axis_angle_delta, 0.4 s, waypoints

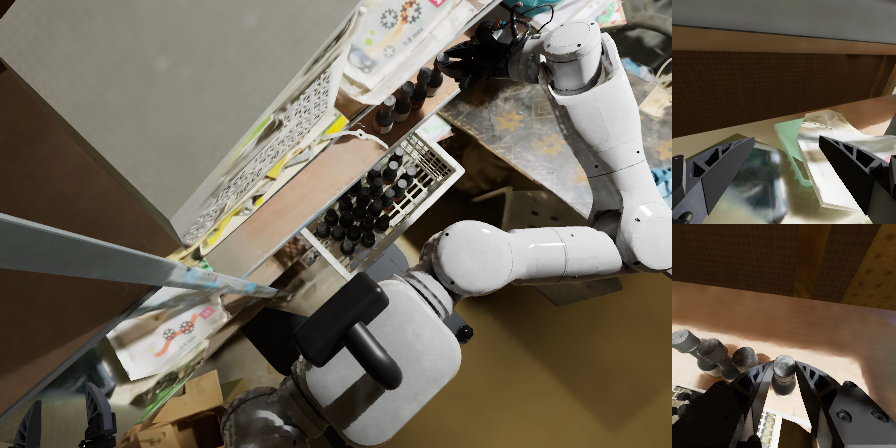R 306 -516 126, 75 19 -64, 25 -97 1, 26. L 255 424 201, 90 -34 -26, -35 -94 -1, 90. Camera 87 -11 858, 15 -13 -98, -66 -76 0

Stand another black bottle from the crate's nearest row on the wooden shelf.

right position: 0.1 0.1 -0.1; rotation: 0.25 0.97 0.03 0.4; gripper: 3.9
